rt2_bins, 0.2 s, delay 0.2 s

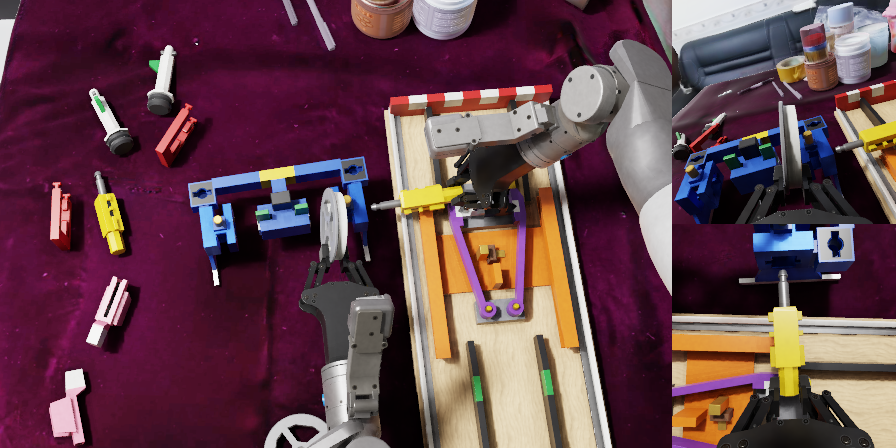R 525 -119 67, -11 49 -86, 98 22 0, 18. L 421 32 115, 98 16 -15, 13 -97 -20, 15. Camera 126 13 1113, 32 2 -95, 6 -100 0

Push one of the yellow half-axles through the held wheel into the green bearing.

0 128 128 128 128 128 128 255 127 128 126 124 130 131 255
